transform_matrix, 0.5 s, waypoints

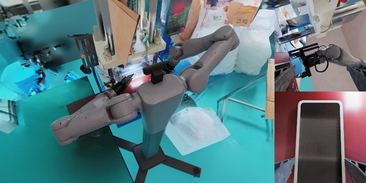R 280 -228 71, 0 34 -94, 100 -1 0, 69. L 271 25 226, 31 -94 12, -34 1 94, 82. Camera -396 307 1159, 50 -24 -83, -43 -90 0
right matrix: 0.012 1.000 0.001 0.280 0.940 -0.012 0.341 -0.228 0.341 -0.003 -0.940 0.071; gripper: 0.069
left matrix: 0.889 -0.339 0.306 0.271 0.328 0.008 -0.945 0.025 0.318 0.941 0.119 0.226; gripper: 0.082

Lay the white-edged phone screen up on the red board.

right matrix: 0.013 1.000 0.006 0.282 0.939 -0.015 0.344 -0.228 0.344 0.001 -0.939 0.072; gripper: 0.083
left matrix: 0.889 -0.340 0.307 0.272 0.329 0.008 -0.944 0.025 0.318 0.940 0.119 0.225; gripper: 0.083
